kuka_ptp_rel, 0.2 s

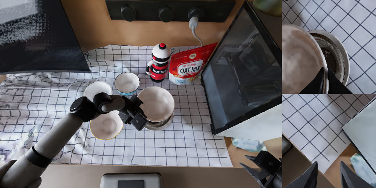R joints -7 116 -58 -109 41 -30 -10, 294 -445 151, 54 28 -79, 67 -72 21, 30. L joints -16 15 -35 -92 -37 -21 -74, 469 -104 134, -12 -62 -77, -64 64 -42, 5. Torso joints 668. Base. Camera 287 -93 661, 48 0 -88, -2 -100 -1

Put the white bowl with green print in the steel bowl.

R: GRIP(30.7)
L: PTP_REL {A1 0.80, A2 -0.48, A3 -0.19, A4 2.17, A5 -1.49, A6 -1.38, A7 1.03}
L: GRIP(0.0)
